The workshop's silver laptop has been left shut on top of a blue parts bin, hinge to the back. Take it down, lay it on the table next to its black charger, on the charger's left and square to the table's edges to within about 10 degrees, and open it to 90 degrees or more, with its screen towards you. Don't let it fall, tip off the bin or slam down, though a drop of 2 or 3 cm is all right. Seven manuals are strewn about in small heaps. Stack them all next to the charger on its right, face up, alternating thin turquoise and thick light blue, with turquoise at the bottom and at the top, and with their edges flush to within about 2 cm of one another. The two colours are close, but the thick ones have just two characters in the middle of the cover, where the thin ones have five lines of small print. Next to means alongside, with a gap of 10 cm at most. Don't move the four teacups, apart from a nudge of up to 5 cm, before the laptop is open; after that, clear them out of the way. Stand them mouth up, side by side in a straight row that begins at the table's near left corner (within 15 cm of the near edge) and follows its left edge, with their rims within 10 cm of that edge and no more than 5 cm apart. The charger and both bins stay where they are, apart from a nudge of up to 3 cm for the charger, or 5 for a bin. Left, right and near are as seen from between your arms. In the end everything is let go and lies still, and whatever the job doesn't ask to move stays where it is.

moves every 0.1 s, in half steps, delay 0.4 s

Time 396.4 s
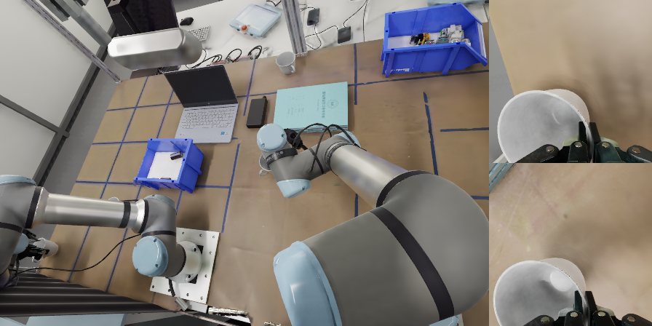C557 R455709353485597517563523426006 L174710289479597509588523459006

R500510500 L502510498
R500512498 L502510498
R500512498 L502510498
R500512498 L502510498
R500510500 L502510498
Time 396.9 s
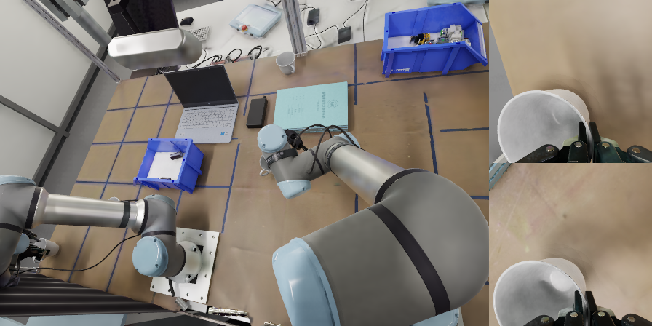C557 R455710353485597517563523426006 L174711289479597509588523459006

R500510500 L502510498
R500508500 L502508498
R500508500 L500508498
R500506498 L500506498
R500504498 L500504498
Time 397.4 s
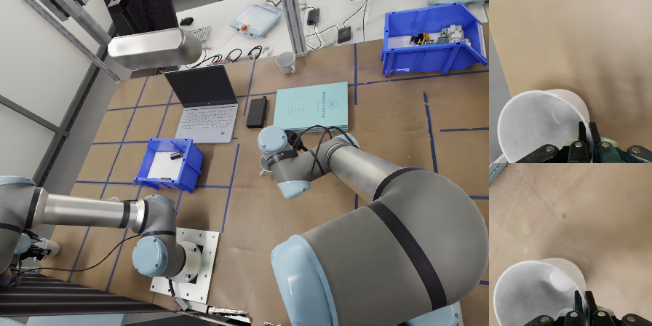C557 R455711353485597517563523426006 L174712289479597509588523459006

R500504498
hold
hold
hold
hold
